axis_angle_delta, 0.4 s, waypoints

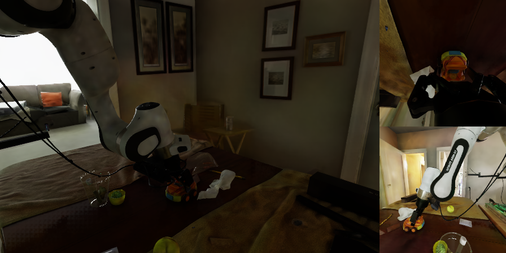R 656 131 42, 36 4 -93, -15 99 -1, 89. Camera 202 -444 480, 64 72 -27, 75 -66 1

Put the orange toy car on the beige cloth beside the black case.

position: 0.5 0.3 -0.3; rotation: 0.96 -0.27 0.07 1.0
